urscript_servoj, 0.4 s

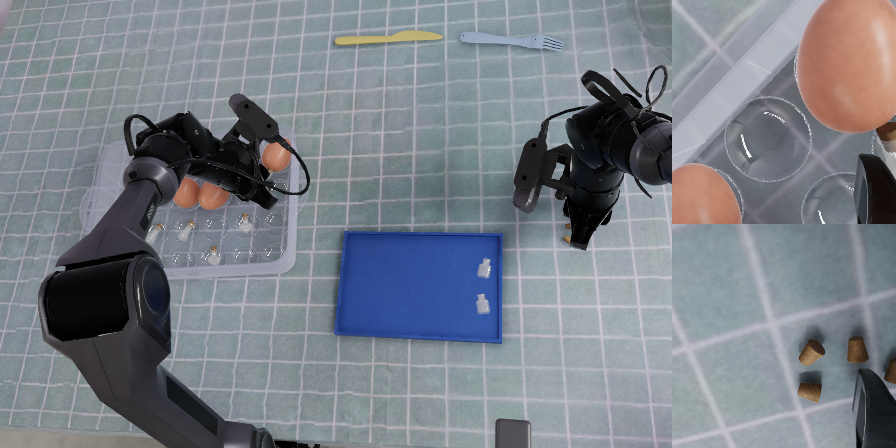R joints 28 113 -74 -1 52 -45, 329 -127 21, 0 -3 -100, 96 -29 1, 13. L joints 6 102 -69 -11 46 59, 389 319 41, 24 -15 -96, -68 -73 -5, 17. Camera -30 7 863, 38 21 -90, 6 -98 -21
servoj([0.4960, 1.9711, -1.2847, -0.0157, 0.9067, -0.7784]) # right
rq_move(222) # right
servoj([0.1078, 1.7876, -1.2096, -0.1922, 0.7979, 1.0304]) # left
rq_move(211) # left

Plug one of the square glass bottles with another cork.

servoj([0.4507, 1.9671, -1.3087, 0.0163, 0.9425, -0.7759]) # right
servoj([0.0965, 1.7916, -1.1706, -0.1973, 0.8302, 1.0327]) # left
rq_move(226) # left
